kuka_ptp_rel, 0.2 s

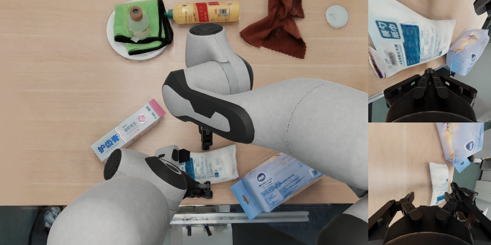R joints 13 29 14 -116 6 113 64, 389 0 66, -54 -4 -84, -84 -7 54, 85. L joints -13 11 -16 -160 -90 140 10, 227 -8 36, -22 -66 -71, 13 -75 65, 1. Camera 266 76 922, 18 -2 -98, -1 -100 2

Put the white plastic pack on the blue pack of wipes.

R: PTP_REL {A1 0.09, A2 0.89, A3 -0.09, A4 0.00, A5 -0.15, A6 0.88, A7 -0.02}
L: PTP_REL {A1 -0.11, A2 -0.03, A3 -0.26, A4 0.16, A5 -4.74, A6 1.68, A7 3.01}
L: GRIP(0.0)
